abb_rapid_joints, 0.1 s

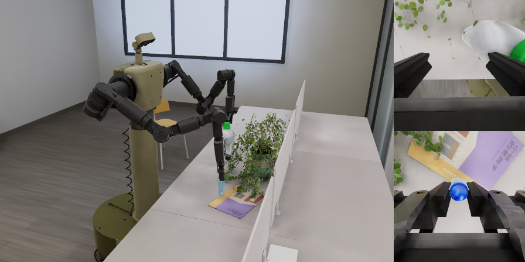R joints -36 96 59 -57 21 101 16, 519 -139 131, 10 3 -99, 23 -97 0, 24. L joints -125 -79 111 -112 -35 138 -40, 405 412 210, -1 -3 -100, 2 -100 3, 78. Camera 941 -1679 958, -32 88 -34, 94 34 0
T_ROB_R: MoveAbsJ [-35.6,95.5,58.7,-57.0,21.2,100.9,16.3], vmax, fine, tool0;
T_ROB_R: g_MoveTo 23.7;
T_ROB_L: MoveAbsJ [-125.1,-79.0,110.5,-112.0,-34.5,138.2,-39.8], vmax, fine, tool0;
T_ROB_L: g_MoveTo 77.6;

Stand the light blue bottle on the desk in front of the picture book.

T_ROB_R: MoveAbsJ [-39.6,89.6,54.3,-69.7,29.0,105.5,2.6], vmax, fine, tool0;
T_ROB_R: g_MoveTo 0.0;
